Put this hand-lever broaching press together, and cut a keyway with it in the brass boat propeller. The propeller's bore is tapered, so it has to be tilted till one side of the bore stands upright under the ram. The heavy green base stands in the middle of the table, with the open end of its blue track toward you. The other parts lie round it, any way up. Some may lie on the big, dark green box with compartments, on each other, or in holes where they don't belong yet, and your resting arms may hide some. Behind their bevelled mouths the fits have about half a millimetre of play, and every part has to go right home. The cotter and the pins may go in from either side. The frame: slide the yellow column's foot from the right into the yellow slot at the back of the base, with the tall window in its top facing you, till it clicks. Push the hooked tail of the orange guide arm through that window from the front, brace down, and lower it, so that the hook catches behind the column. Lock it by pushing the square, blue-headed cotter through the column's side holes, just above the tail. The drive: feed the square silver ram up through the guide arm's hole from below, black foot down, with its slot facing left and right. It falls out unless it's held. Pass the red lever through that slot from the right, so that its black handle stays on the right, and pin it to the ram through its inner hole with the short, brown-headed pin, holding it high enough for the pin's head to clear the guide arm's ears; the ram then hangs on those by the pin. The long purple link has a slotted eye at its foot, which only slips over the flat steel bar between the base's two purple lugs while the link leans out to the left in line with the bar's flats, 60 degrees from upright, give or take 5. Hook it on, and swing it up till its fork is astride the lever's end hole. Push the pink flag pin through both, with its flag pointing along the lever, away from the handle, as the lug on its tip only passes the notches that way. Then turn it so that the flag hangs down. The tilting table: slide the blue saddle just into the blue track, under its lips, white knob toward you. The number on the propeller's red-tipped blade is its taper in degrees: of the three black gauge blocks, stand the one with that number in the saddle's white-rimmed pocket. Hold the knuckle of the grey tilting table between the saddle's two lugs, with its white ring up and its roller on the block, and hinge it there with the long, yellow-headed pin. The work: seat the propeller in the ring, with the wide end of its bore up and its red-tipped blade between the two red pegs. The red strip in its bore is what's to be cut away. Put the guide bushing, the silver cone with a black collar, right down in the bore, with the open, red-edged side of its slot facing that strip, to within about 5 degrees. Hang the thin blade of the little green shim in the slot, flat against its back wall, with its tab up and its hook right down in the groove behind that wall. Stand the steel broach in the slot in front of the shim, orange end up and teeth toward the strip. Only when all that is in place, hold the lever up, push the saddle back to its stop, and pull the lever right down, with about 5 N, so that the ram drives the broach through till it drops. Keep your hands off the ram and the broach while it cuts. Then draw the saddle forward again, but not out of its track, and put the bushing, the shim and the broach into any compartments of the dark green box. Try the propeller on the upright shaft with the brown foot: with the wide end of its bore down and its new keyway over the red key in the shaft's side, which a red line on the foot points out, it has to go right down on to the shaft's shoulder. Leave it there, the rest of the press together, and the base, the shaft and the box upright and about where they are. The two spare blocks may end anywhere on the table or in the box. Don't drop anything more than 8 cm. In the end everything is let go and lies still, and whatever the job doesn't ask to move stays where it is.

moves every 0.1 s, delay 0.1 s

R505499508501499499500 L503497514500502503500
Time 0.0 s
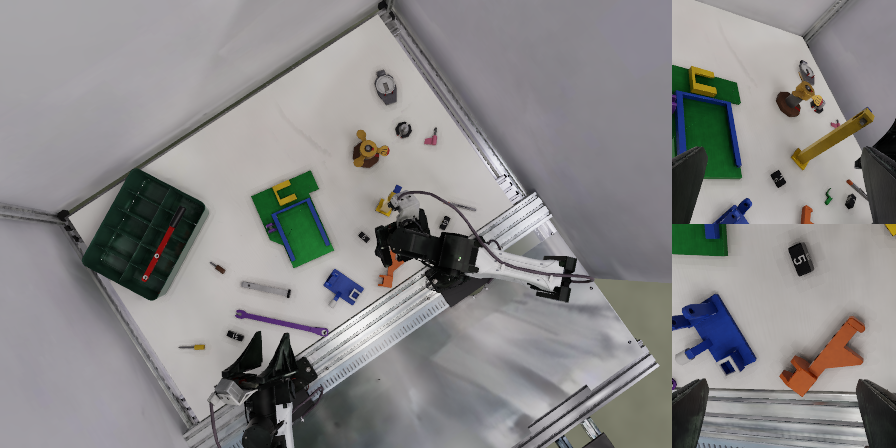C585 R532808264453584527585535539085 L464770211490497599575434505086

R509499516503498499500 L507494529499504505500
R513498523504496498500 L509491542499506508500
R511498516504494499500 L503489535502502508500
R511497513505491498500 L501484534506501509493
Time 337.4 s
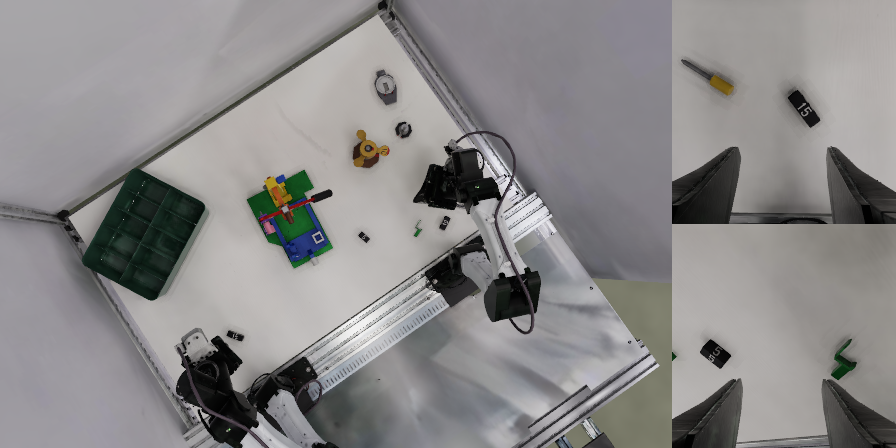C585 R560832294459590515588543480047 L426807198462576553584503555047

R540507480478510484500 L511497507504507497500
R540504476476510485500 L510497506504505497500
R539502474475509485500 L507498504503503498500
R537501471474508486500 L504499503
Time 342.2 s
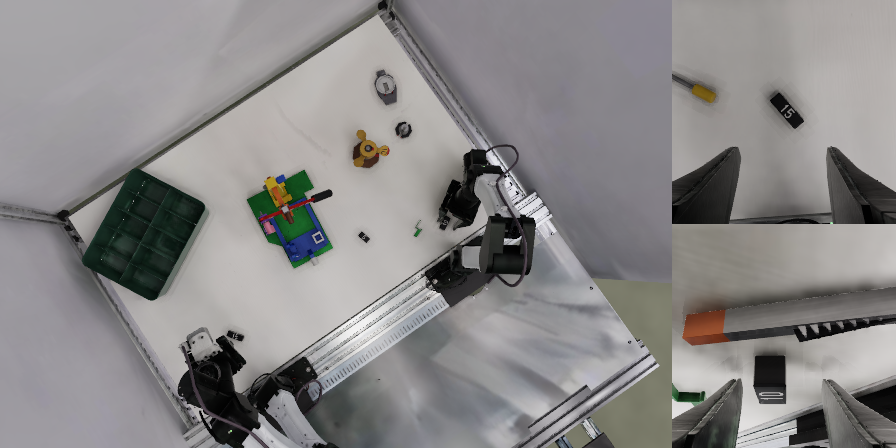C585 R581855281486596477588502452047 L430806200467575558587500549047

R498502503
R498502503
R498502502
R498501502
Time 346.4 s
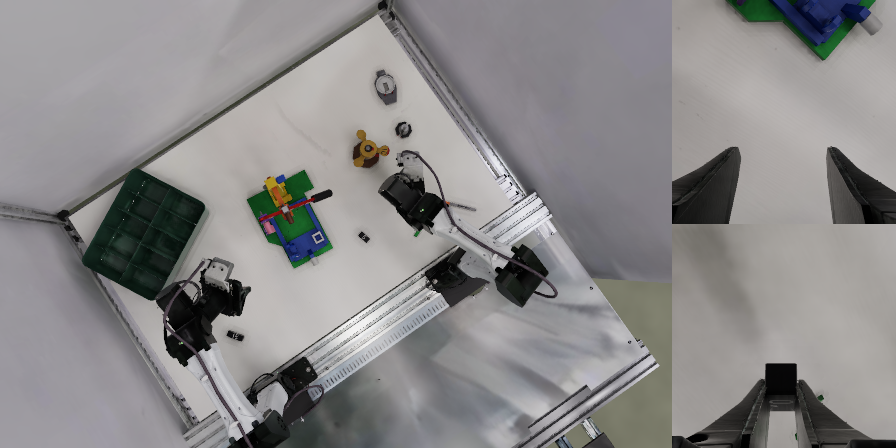C585 R546834297500588547599494512016 L443804236542568560590475465047

R447482524524494506490 L521492517506515491500
R447481522523494507490 L520490517506514491500
R443481517523494508490 L520491518506514491500
R443479514523495510490 L521492516506514490500
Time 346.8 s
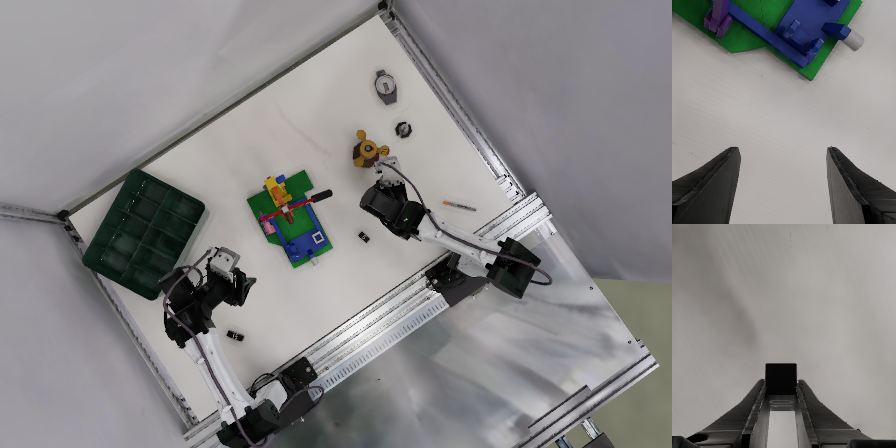C585 R535833298494580559597492522016 L446805242552564556584472454047

R441478511523495510490 L521491516506514490500
R440477506523495512490 L522492516506514489500
R441476503523495513490 L522492516506514489500
R440475499522495513490 L523492516507513489500
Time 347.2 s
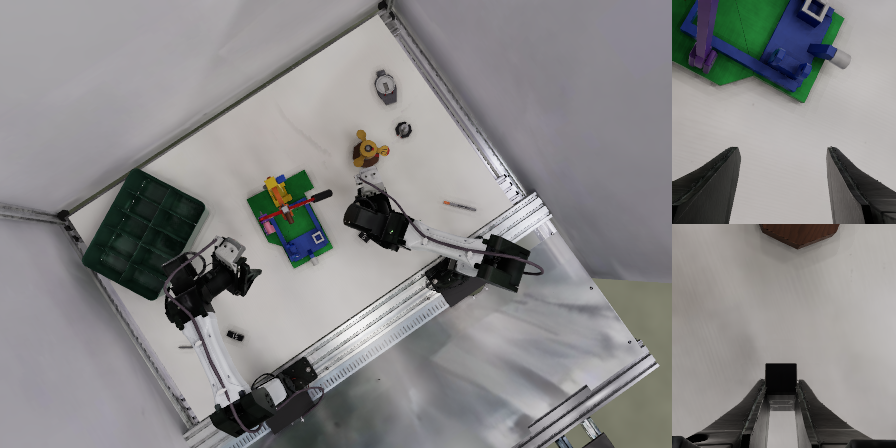C585 R522832296485571569595490531016 L450807247562559552577469444047

R440474494522496514490 L523492516507513489500
R441473490521496515490 L524492515507513488500
R443473486520496516490 L523492516507512488500
R455475492516499515490 L519491511506510489500
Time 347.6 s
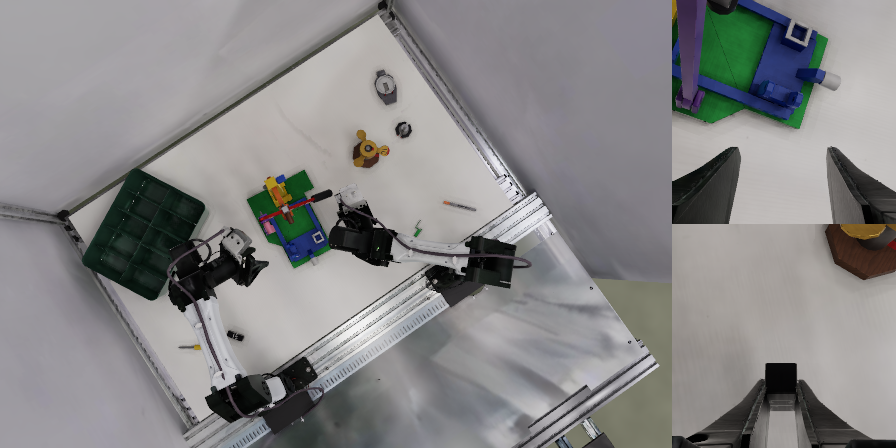C585 R508830290474559576592490539016 L454808252571553547568467435047

R457474489515500516490 L514489505504507491500
R458474484515500517490 L510486501503504493500
R455474475515498518490 L508485499503503494500
R461477479513499517490 L507487498502502494500
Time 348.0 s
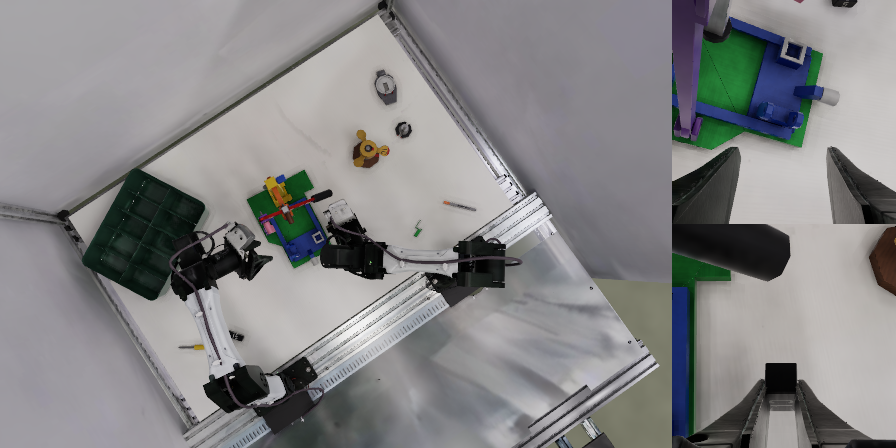C585 R499827284465549580590492544016 L456809255575549545564467430047

R464478478511500518490 L507488498502502495500
R465477476511501519490 L506489498501502495500
R465478471511500519490 L504492498500501497500
R470480477509501517490 L503496499
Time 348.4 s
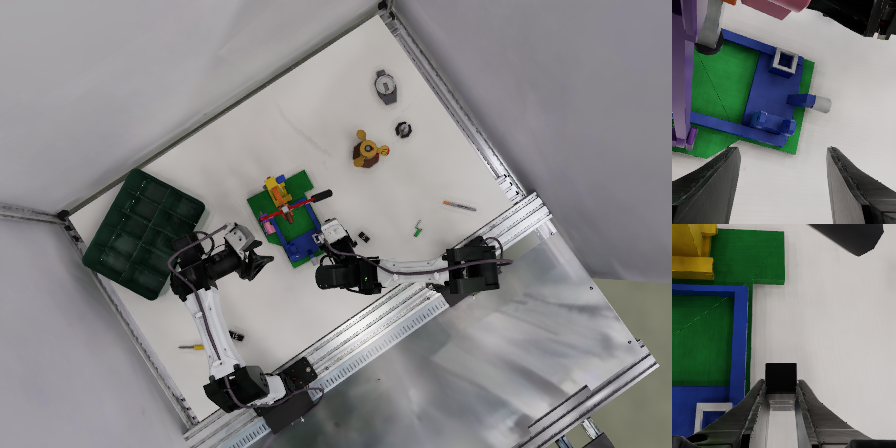C585 R492826275457539581587495548016 L457807255577546544561466429047

R479488485507502514490
R485494492506504511490 L501502500
R488500492506503510490 L500503500
R490502491506502508490 L500503500
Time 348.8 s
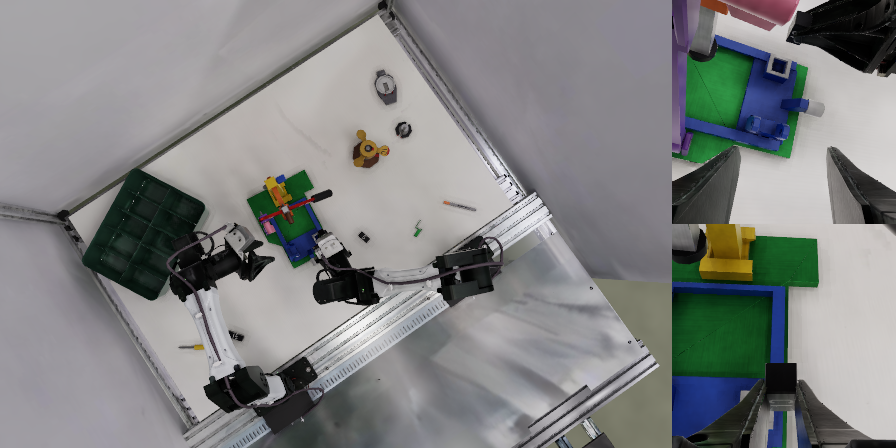C585 R488826270453533582586497550016 L458805255578545544560465428047

R492502494505502508490 L499503500
R495503498504503507490 L499503500
R496505500503503506490 L499502500
R496506500503503506490 L499502500
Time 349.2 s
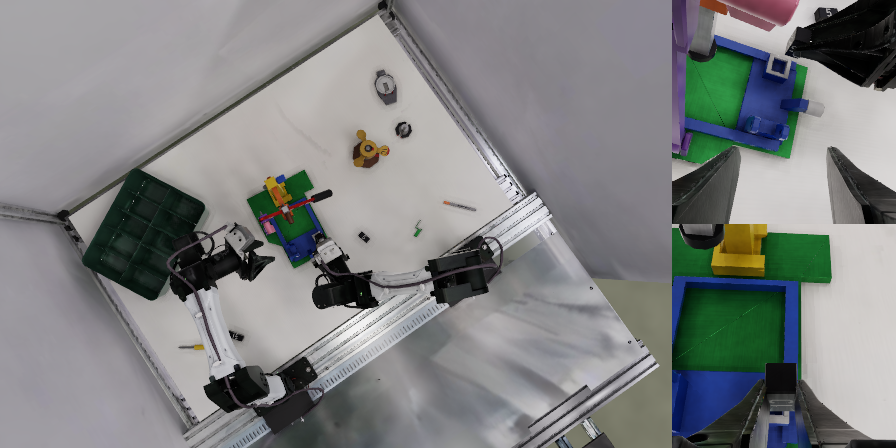C585 R487829268452530582586499551016 L458806255578545544560465428047

R496506500503503506490
R496506500503503506490
R496503500503503506490
R497500500503503506490
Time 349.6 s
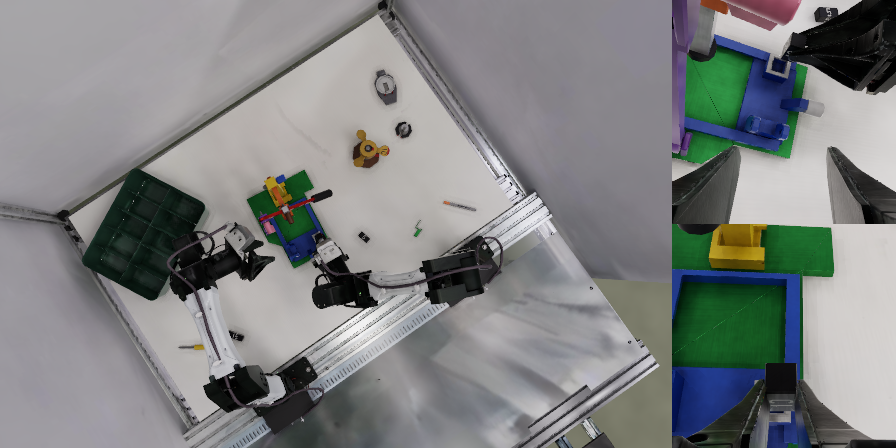C585 R487832268452530582586499551016 L458806255578545544560465428047

R497498500503503506490
R497497500503503505490
R498497500503503505490
R498498500503503504490
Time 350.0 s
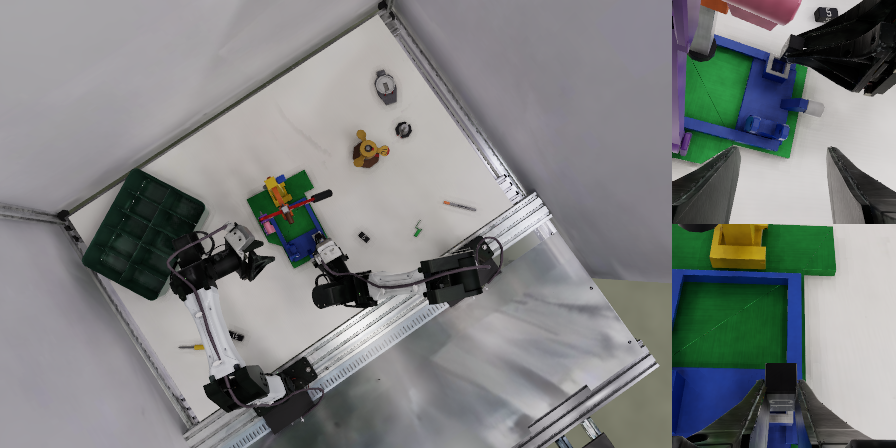C585 R487832268452529583586500550016 L458806255578545544560465428047

R498498499502502504490
R498498499501501503490
R499497500
hold
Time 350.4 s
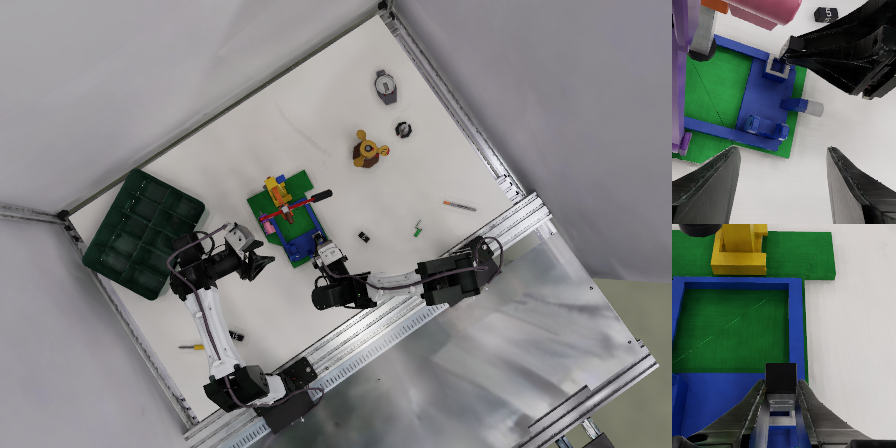C585 R486832267453526584587501549016 L458806255578545544560465429047

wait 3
R499501499
R499502499499499499490
R499505499
R498507499
R498508499
R499510499
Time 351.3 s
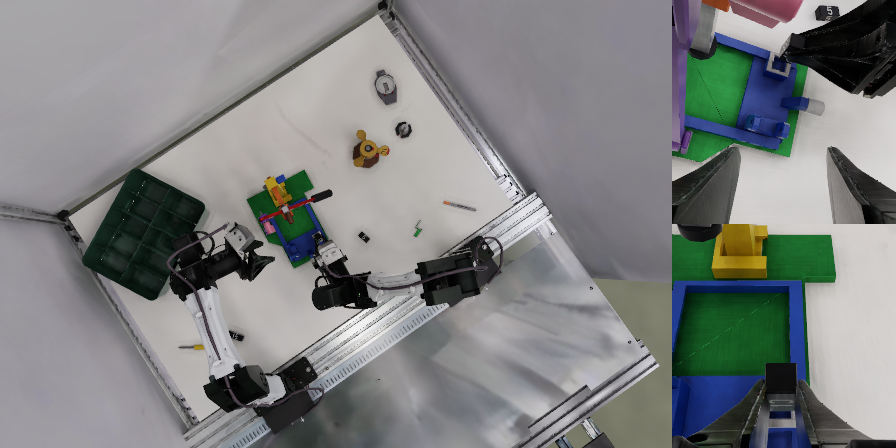C585 R486832267453525584587502549016 L458806255578545544561465429047

R499512499
R500512499
R499512499
R499509499
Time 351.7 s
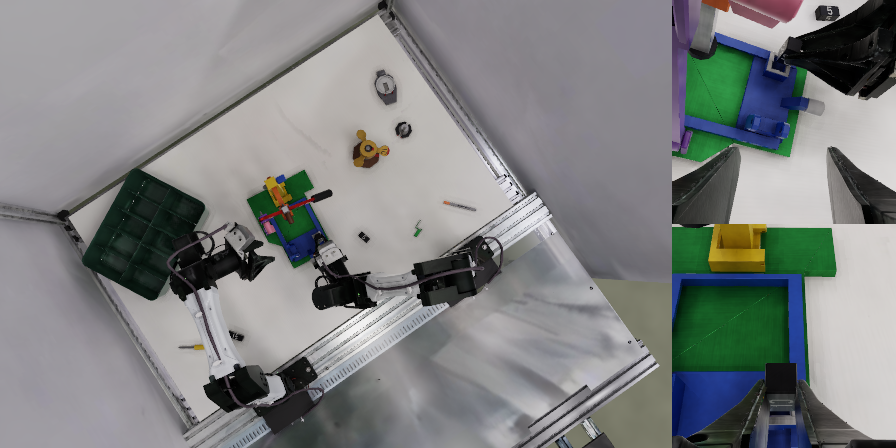C585 R486834267453526584587501549016 L458806255578545544561465429047

R498506499
R498504499
R498504499
R499504499
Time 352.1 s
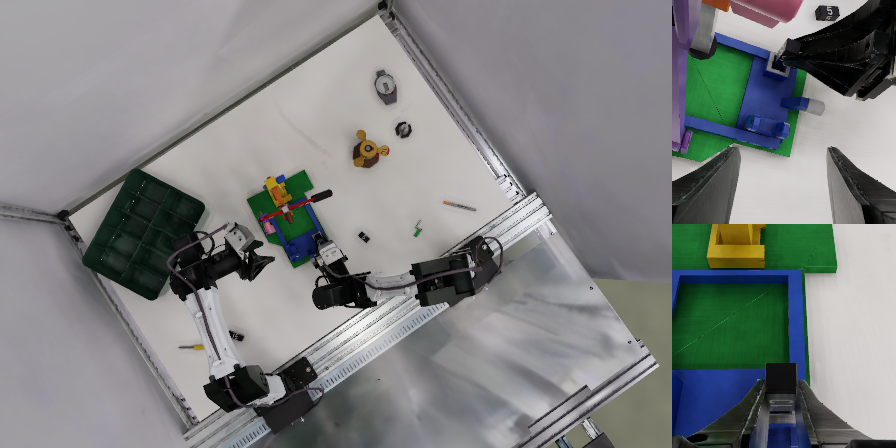C585 R486835267453525584587502549016 L458806255578545544561465429047

R499504499
R499504499
R499504499
R499503499
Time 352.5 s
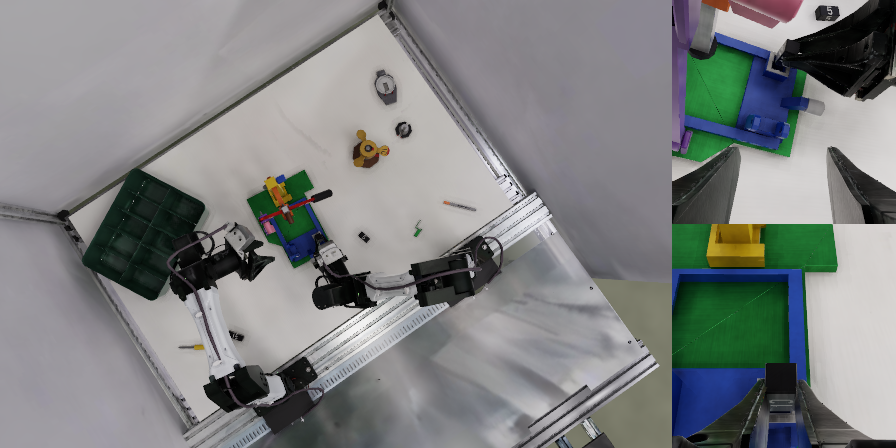C585 R486836267453526584587501549016 L458806255578545544561465429047

R499502499
hold
hold
hold
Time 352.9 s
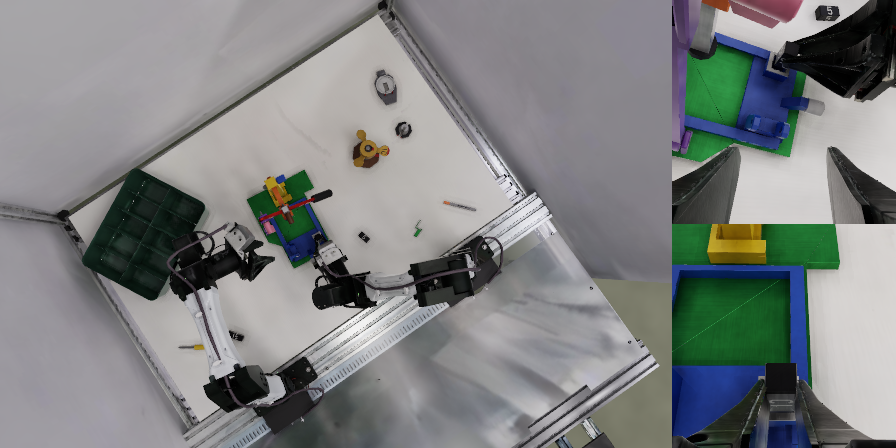C585 R486836267452526584587501549016 L458806255578545544561465429047

hold
hold
R499502500
R499504500
R499507500
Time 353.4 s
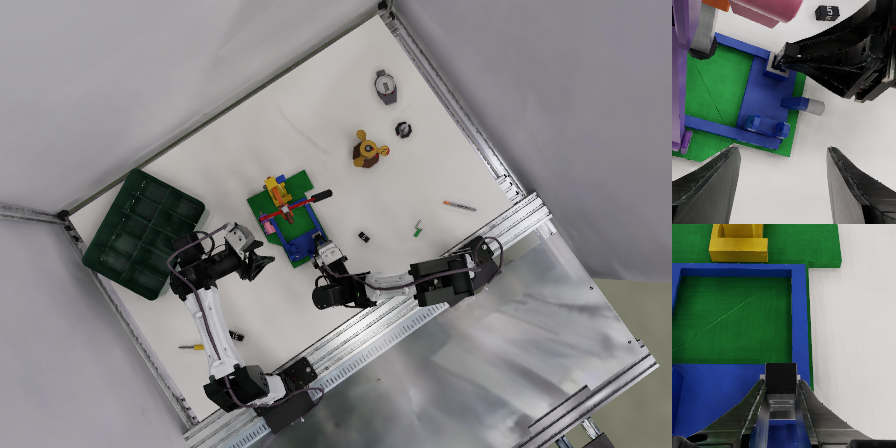C585 R486836267452527584587502549016 L458806255578545544561465429047

R499509501
R500510501
R500511500
R500509500
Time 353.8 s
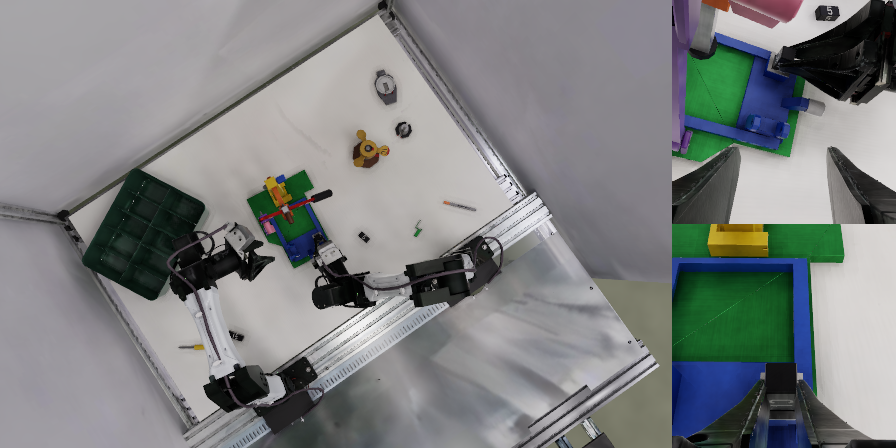C585 R486839267452526584587502549016 L458806255578545544561465429047

R500506501
R500508501
R500511500
R500514500
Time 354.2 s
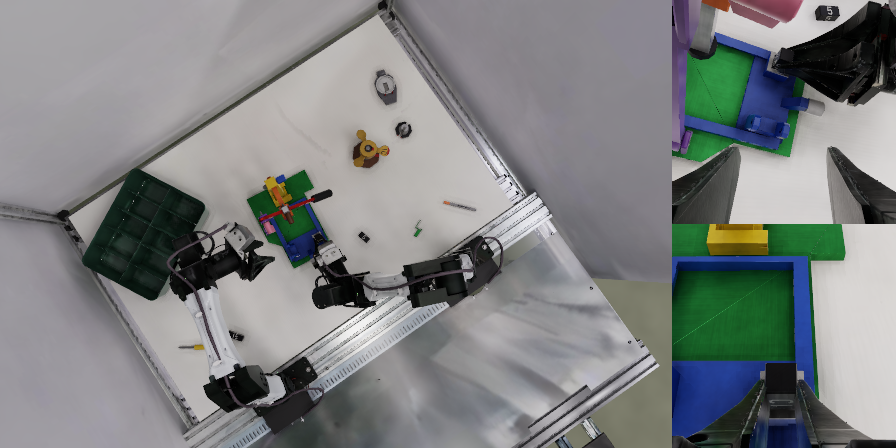C585 R486839267452525584587503549016 L458806255578545544561465429047

R500500500500500500490
R500500500500500500490
hold
hold
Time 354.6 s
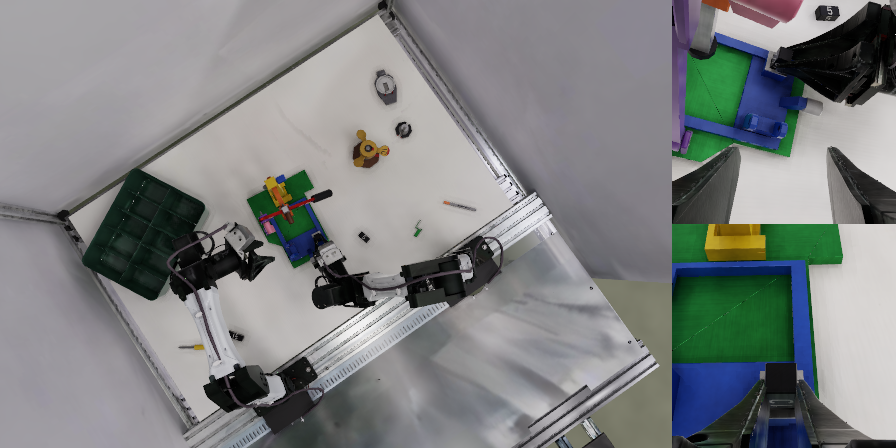C585 R486839268453524585588504547016 L458806255578545544561465429047

R500501499499499499530
R500501499499499499530
R500501499500499499528
hold
R502500501
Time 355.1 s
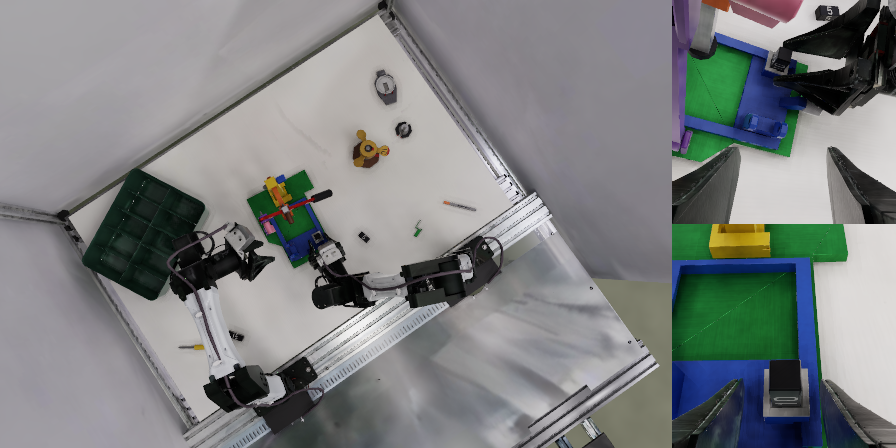C585 R485840267452524584587504548045 L458806255578545544561465429047

R502499501
hold
hold
hold
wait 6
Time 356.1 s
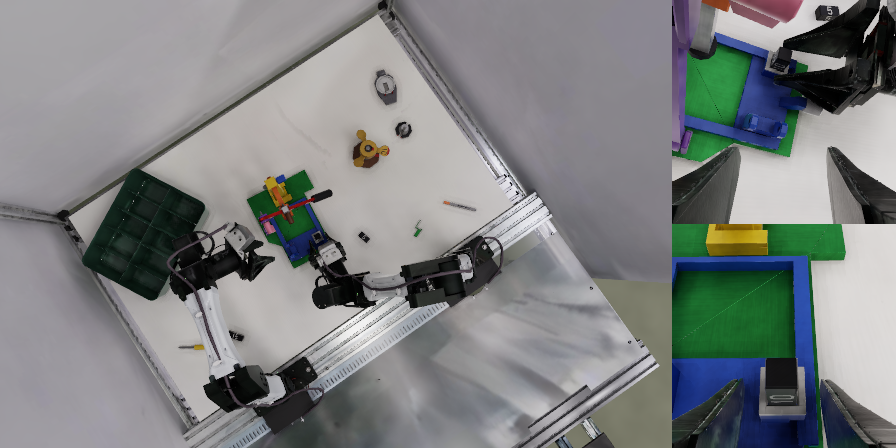C585 R486840267452525584587503549045 L458806255578545544561465429047

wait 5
R498493499500501502500
R495488498500502504500
R497483494500502505500
R498479490500502506500
R500475484499502507500
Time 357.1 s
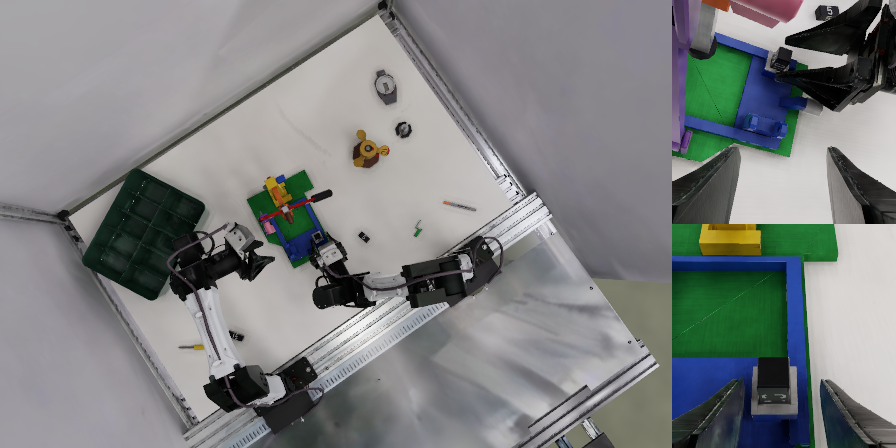C585 R487839267453524585588501548045 L458806255578545544561465429047

R501472481498502507500
R505472478498502506500
R508473477499502505500
R511475488496504503500
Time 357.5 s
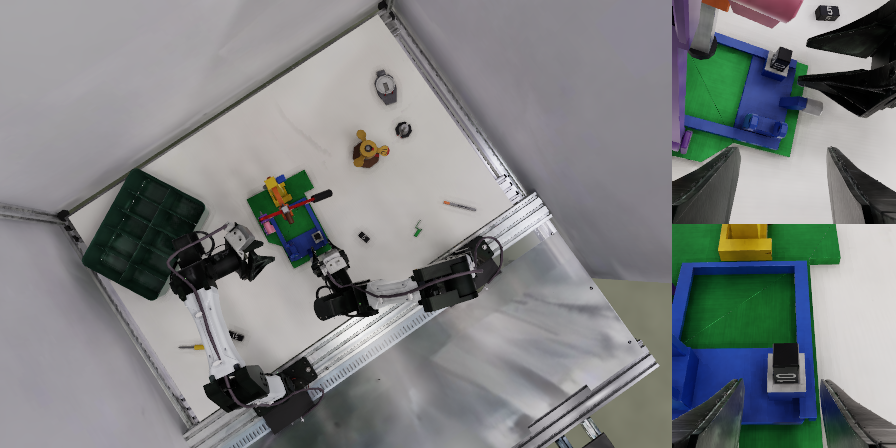C585 R488833261452523585587504548045 L458806255578545544561465429047

R512477501493506502500
R516470512490509502513
R520464514488511502513
R530456515485513502520
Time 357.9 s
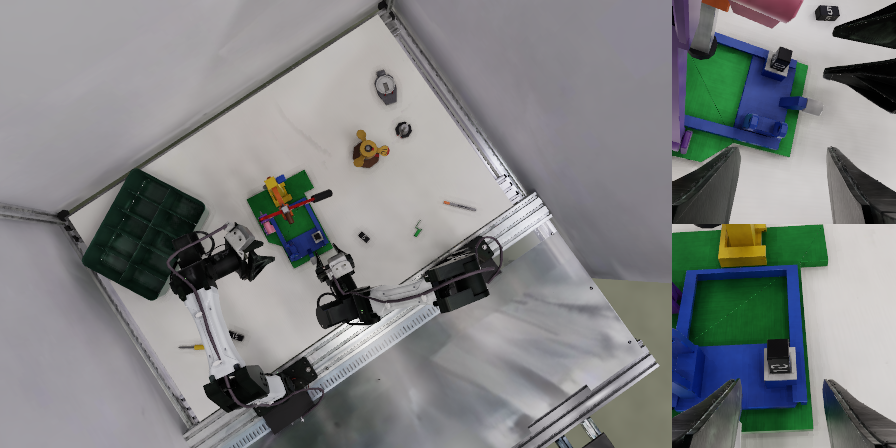C585 R492825260455525586589507545052 L458806255578545544561465429047

R541452515484514501511
R554454517484516499516
R561456517485517497509
R560467517486517495513
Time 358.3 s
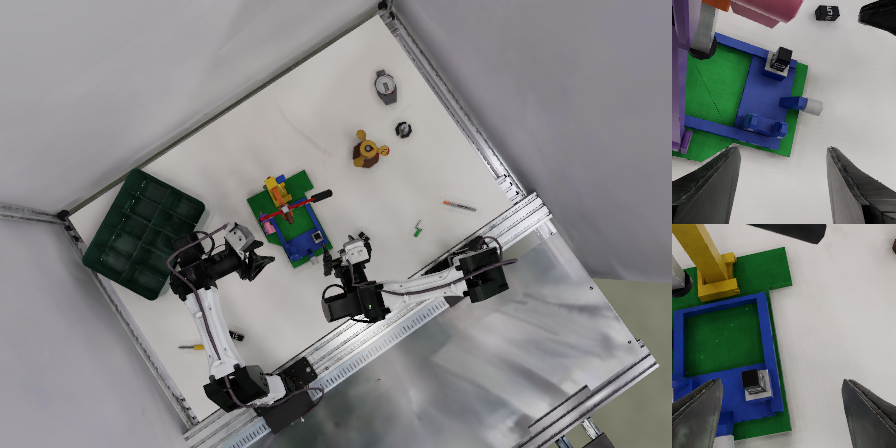C585 R501809265464534587593517532072 L458806255578545544561465429047

R557476517487516494508
R544487513489513494506
R537495513488511492500
R530499513485510492500
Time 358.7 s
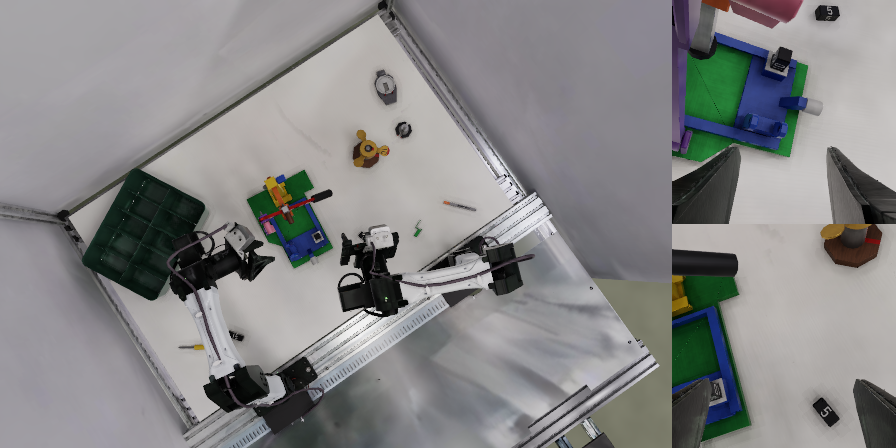C585 R515800270476543587597517518082 L458806255578545544561465429047

R523514517481510491500
R516525518478510492500
R505534519475505492500
R496541519472501494500
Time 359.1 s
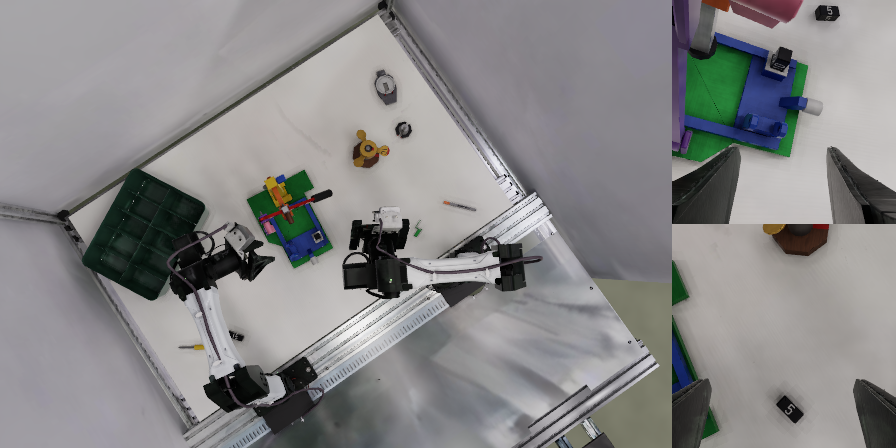C585 R522803278490556582599512503082 L458806255578545544561465429047

R489542522472496497500
R483539524472492501500
R480530517478490503500
R477523520482486506500
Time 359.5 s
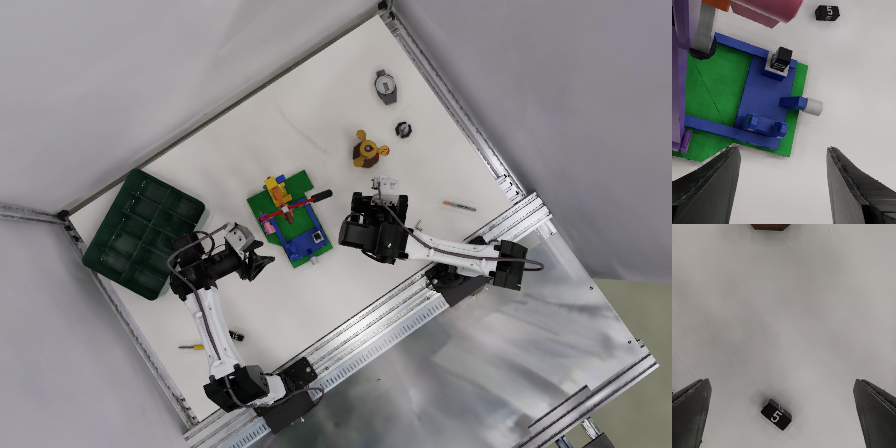C585 R524813289497574567600508496082 L458806255578545544561465429047

R476519525485483509500
R479518530486484510500
R482513537490483512500
R480507537494481514500
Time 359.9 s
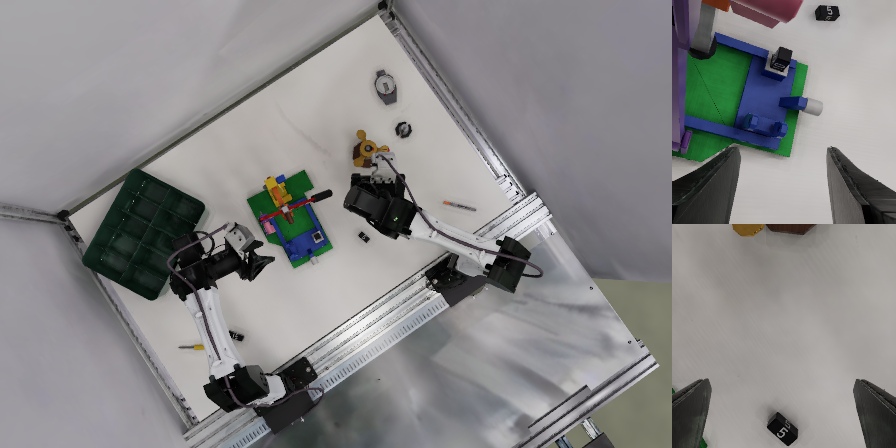C585 R522819299488582556599514502082 L458806255578545544561465429047

R480505538496479514500
R484501541500479515500
R486498544504478515500
R488499542506479514500
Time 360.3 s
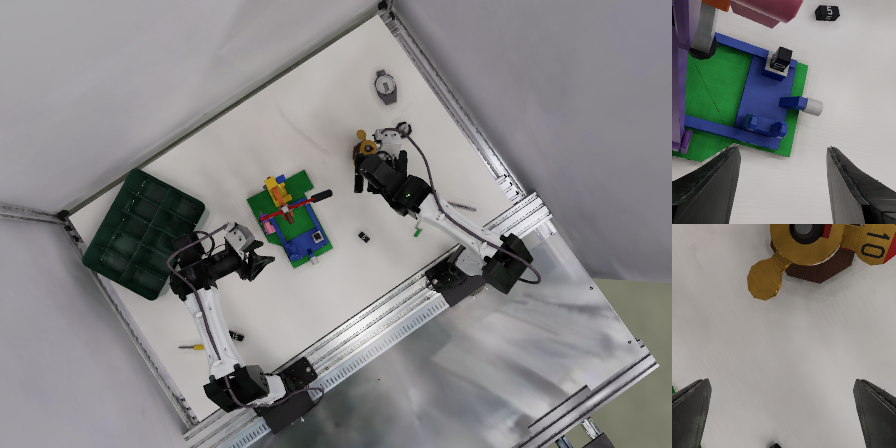C585 R523820311473581552596524513082 L458806255578545544561465429047

R491495542509479513500
R493491543512479513500
R494490540512480512500
R498488540515480511500
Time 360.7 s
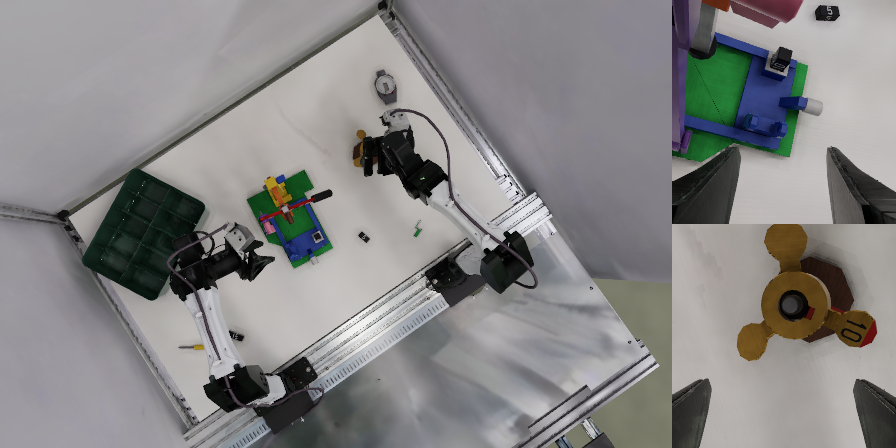C585 R526819323460575553591530527082 L458806255578545544561465429047

R502485541517481510500
R501486536517482509500
R505483536519482508500
R507481536521482507500
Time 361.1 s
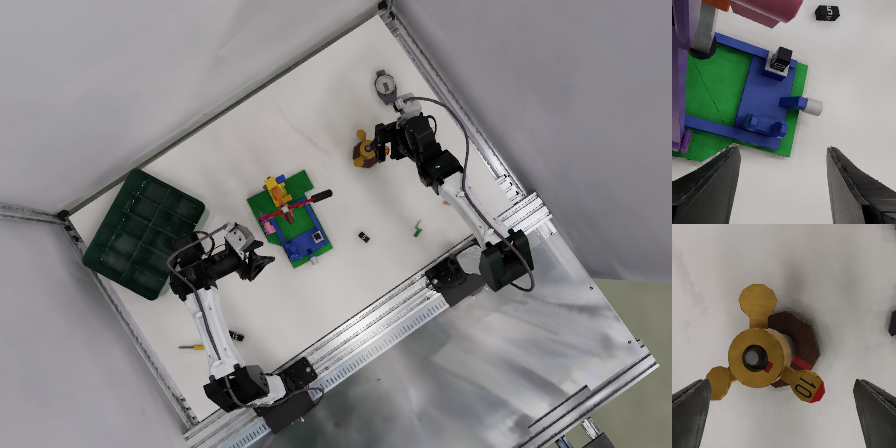C585 R531816334451566557587530540082 L458806255578545544561465429047

R506483531519484506500
R509483532520485505500
R512482533522485504500
R508485527519486504500
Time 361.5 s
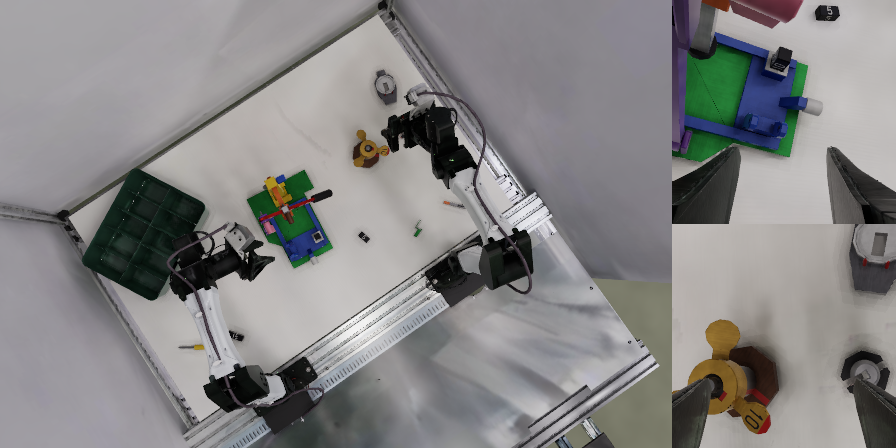C585 R538813343445555562582525551082 L458806255578545544561465429047

R509491529519488502500
R509495531520490501500
R506505536520494500500
R507512541519499499500
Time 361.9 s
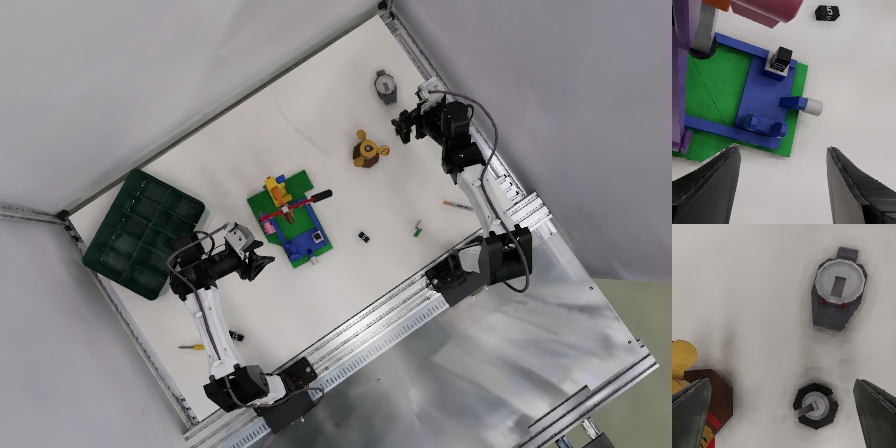C585 R544812350442547567580516558082 L458806255578545544561465429047

R502508534516500500500
R493511533514503501500
R486513532513505502500
R482516531511506502500
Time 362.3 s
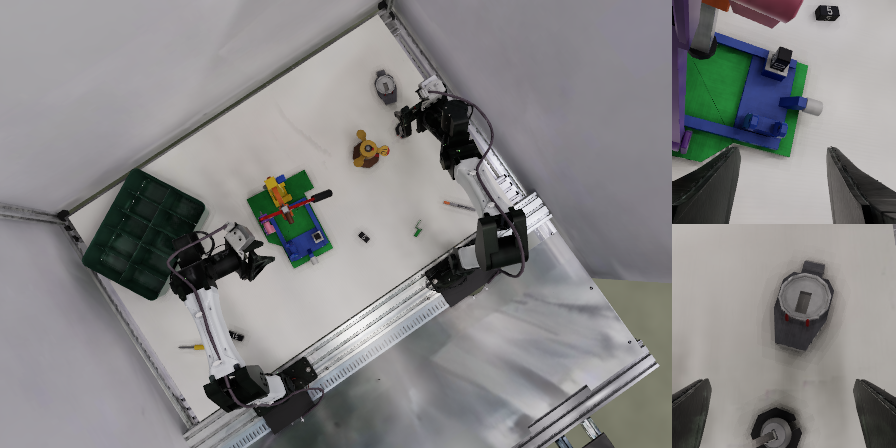C585 R546819358446542572582508557082 L458806255578545544561465429047

R481526527509509503500
R484526524509511504500
R488523523510513506500
R490516521510512506500
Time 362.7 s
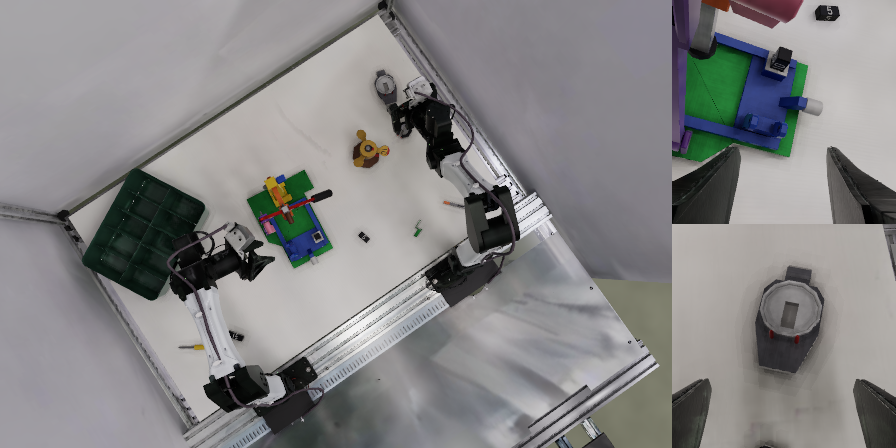C585 R542830363453541578586502550082 L458806255578545544561465429047

R491509518510511507500
R491503516511509508500
R491501514510507508500
R491503511509506508500
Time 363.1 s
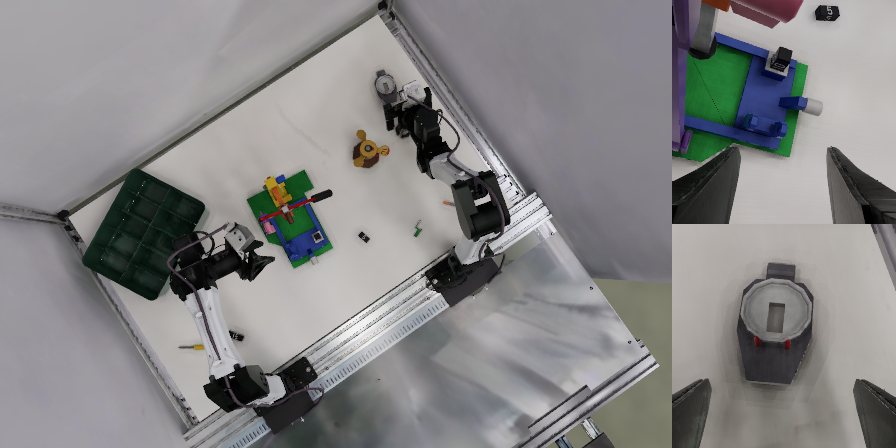C585 R542837366463537585591499541082 L458806255578545544561465429047

R492502509507505507500
R491500508507504507500
R491501507507503507500
R491502507506503507500
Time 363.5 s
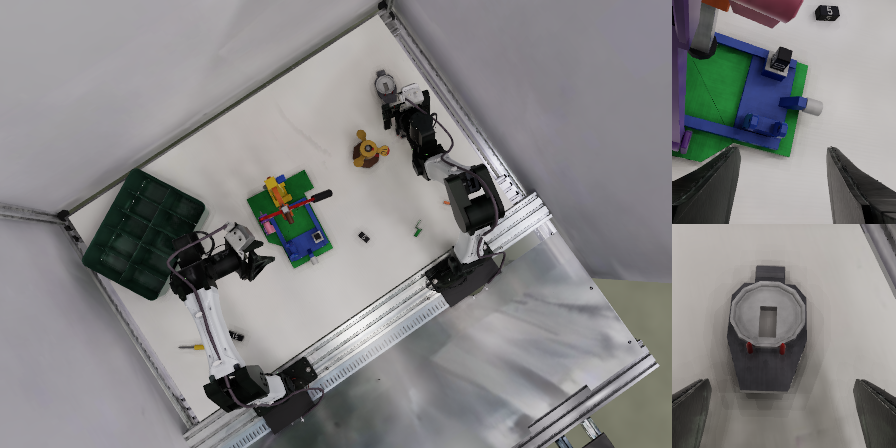C585 R541840367468534589594499535082 L458806255578545544561465429047

R491503506505502506500
R491500505504501506500
R491496505504500506500
R491495504504499506500
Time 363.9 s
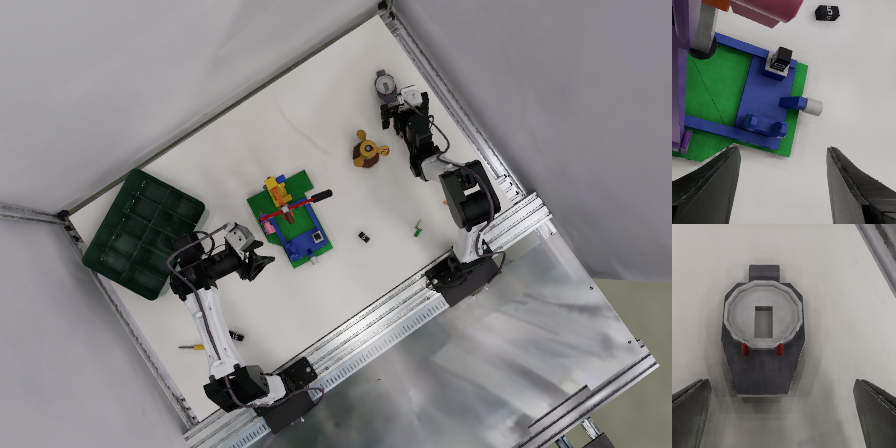C585 R541842368471532590595499531082 L458806255578545544561465429047

R490496504504498506500
R490496503503498506500
R491498502503498505500
R492497502502498504500
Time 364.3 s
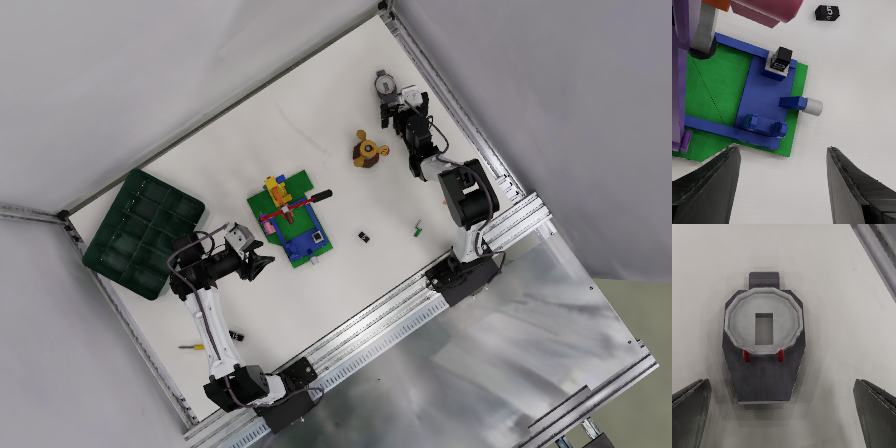C585 R541842368471530591595500530082 L458806255578545544561465429047

R494496502502498503500
R496497501
R498498501
hold
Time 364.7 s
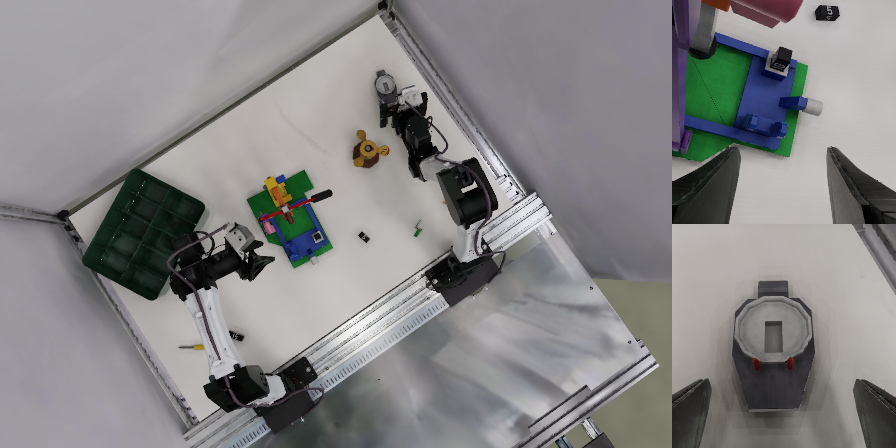C585 R540841368469527591595503531082 L458806255578545544561465429047

hold
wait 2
R498494505501499500500
R496488509503498500500
R492494516503497500500
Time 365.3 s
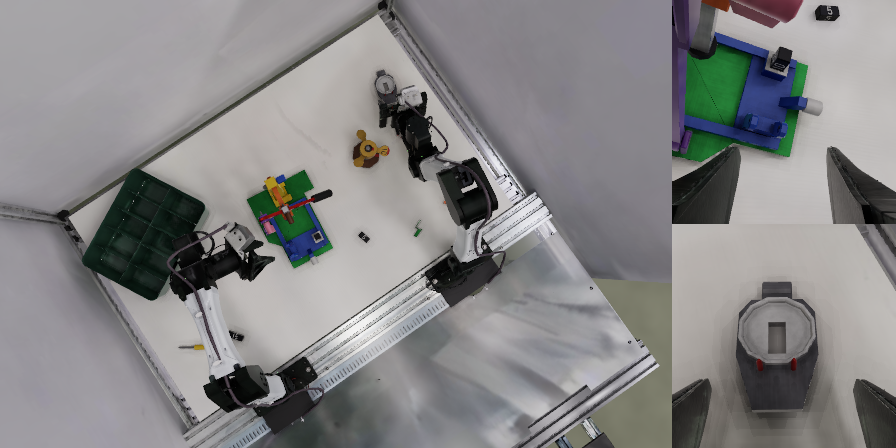C585 R539841368468526591595503532082 L458806255578545544561465429047

R490501522502497500500
R492508518
R497514514499500498500
R501513511
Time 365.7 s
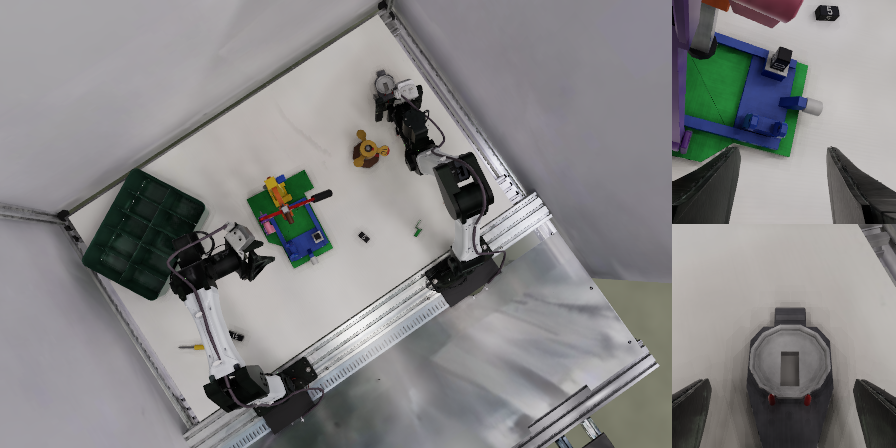C585 R536841373465525590594504535082 L458806255578545544561465429047

R501509513
R501505511500501498500
R502503509
R503501509
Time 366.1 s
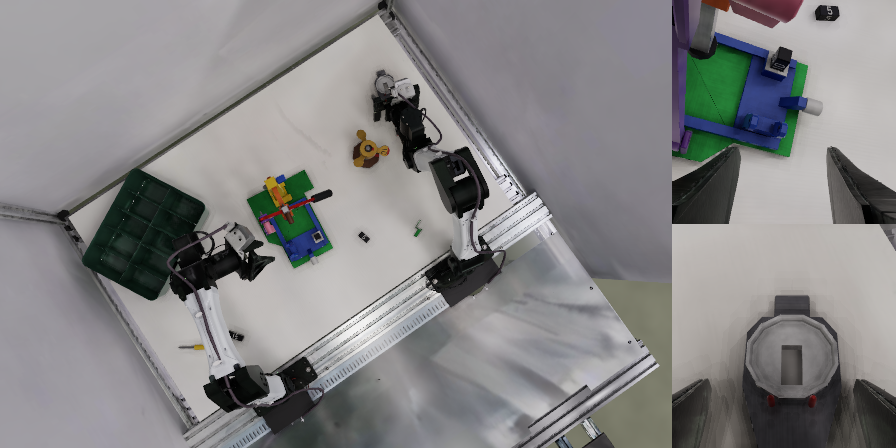C585 R535846375466527590594504535082 L458806255578545544561465429047

R503504509500502498500
R504508508
R505507508
R505505507
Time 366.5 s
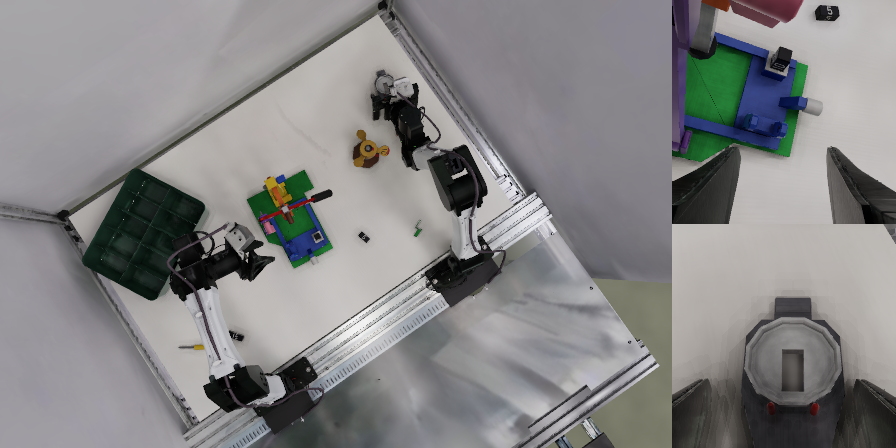C585 R534848376466528590594504535082 L458806255578545544561465429047

R506502507
R506499507
R506497507
R506496507
